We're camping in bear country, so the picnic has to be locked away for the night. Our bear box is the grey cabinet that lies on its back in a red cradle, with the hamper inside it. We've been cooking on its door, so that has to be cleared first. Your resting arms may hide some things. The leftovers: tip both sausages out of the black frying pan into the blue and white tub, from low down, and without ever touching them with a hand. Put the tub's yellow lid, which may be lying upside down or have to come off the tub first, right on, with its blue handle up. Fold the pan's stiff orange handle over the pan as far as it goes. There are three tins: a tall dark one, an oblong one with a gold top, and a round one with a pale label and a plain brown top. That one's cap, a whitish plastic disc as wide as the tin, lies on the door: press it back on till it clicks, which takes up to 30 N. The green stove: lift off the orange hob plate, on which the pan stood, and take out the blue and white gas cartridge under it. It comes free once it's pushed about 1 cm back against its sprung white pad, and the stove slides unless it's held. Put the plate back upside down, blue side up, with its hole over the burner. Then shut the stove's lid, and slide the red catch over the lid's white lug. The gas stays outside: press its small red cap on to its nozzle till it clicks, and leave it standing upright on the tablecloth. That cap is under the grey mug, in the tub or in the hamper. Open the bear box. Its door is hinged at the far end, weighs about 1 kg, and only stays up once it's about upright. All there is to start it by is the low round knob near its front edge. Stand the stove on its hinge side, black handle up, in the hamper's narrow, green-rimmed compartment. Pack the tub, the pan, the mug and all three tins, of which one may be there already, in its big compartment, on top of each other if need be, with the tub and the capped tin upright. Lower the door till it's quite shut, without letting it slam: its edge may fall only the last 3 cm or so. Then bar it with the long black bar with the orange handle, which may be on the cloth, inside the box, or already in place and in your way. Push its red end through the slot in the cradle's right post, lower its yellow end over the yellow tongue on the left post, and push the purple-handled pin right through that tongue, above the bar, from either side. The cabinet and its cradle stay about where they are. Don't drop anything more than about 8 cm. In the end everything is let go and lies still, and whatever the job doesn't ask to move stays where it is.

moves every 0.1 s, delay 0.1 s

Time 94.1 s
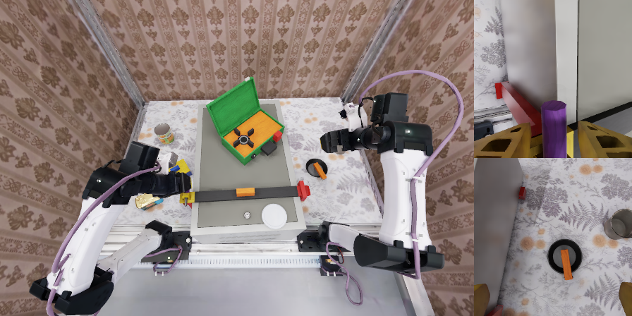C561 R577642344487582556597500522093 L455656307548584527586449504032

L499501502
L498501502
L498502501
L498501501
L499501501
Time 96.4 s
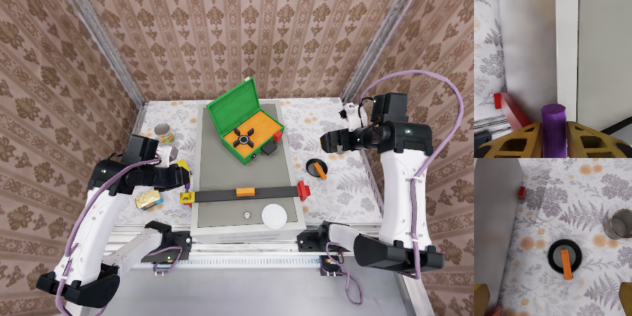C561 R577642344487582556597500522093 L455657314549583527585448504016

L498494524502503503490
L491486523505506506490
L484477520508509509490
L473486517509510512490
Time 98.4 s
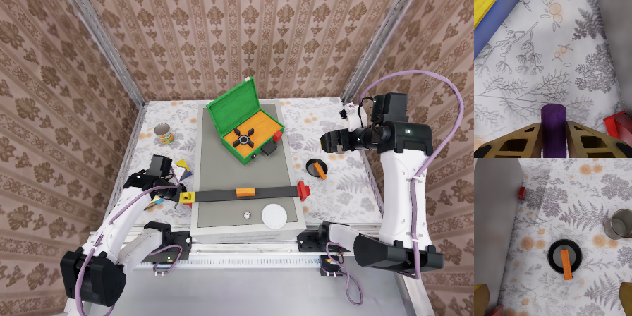C561 R577642344487582556597500522093 L437699316515596522596491473016

L499516507506499505490
L500520504504500505490
L500518502503500505490
L500512504503499504490
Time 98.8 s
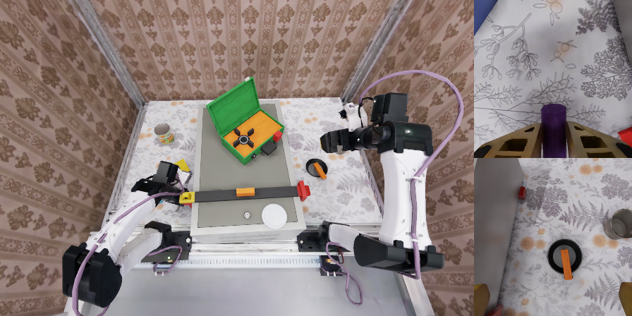C561 R577642344487582556597500522093 L438706316513596524595495469016

L499511505502498504490
L498510504500498503490
L497510503500497503490
L497509503500497503490
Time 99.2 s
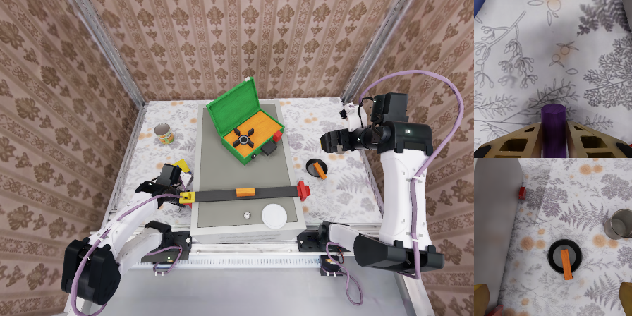C561 R577642344487582556597500522093 L438710316512596525595497468016

L497508502500497503490
L497508502499498503490
L497508501499498502490
L497506501499498502490
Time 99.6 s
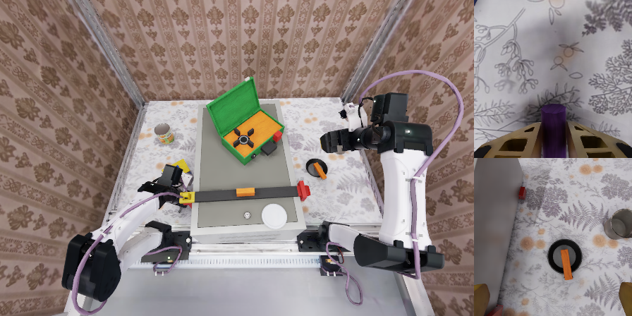C561 R577642344487582556597500522093 L438713317511596525595497469016

L498504500
L498504500
L498504500
L497504500499498502490
L497504499499498502490
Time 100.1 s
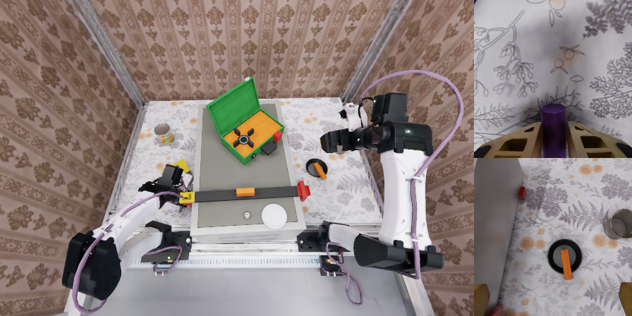C561 R577642344487582556597500522093 L438713317511596526595497469016

L497503499499498502490
L497502499
L497502499
L497502500
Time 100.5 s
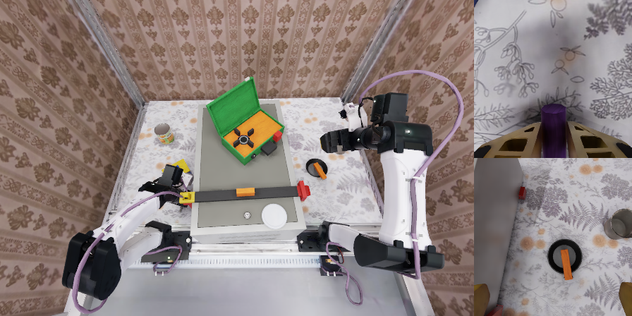C561 R577642344487582556597500522093 L438713317511596526595497470016

L498501499
L498501499
L497501499
L497502499
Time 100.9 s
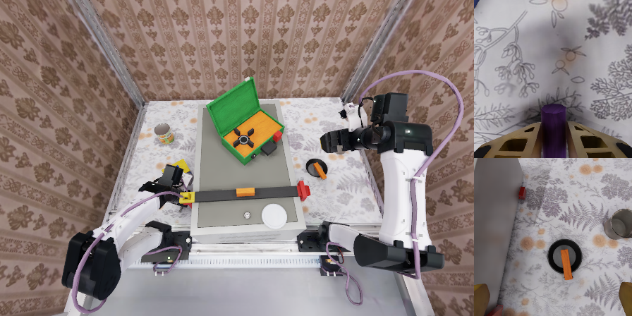C561 R577642344487582556597500522093 L438713317511596526595498470016

L498502499
L498502499
L498501500
L498501499500500502514
L498501499500500502514
L498501499500500502512
L500499500
